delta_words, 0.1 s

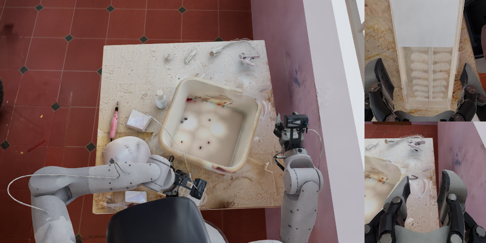R 351 986 403, -2 23 97, 100 0 3, 41. L -12 1180 178, 35 94 -7, -35 5 -94, 102. Camera 1206, -1 93 36, 100 1 0

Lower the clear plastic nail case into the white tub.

R right 0 tipaway 0 close 1 L down 7 near 2 tipaway 0 open 1
